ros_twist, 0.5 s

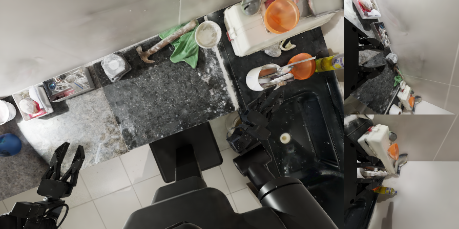R 176 -461 193, 54 -84 -9, -84 -55 4, 28. L 244 297 290, 75 -48 -45, -53 -85 1, 43. Camera 286 -99 880, -9 6 -99, -34 -94 -3

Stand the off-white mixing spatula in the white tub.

right_twist: {linear: {x: -0.049, y: 0.077, z: 0.074}, angular: {x: 0.02, y: 0.01, z: 0.00}}
right_gripper: {position: 0.043}
left_twist: {linear: {x: 0.000, y: 0.000, z: 0.000}, angular: {x: 0.00, y: 0.00, z: 0.00}}
left_gripper: {position: 0.043}
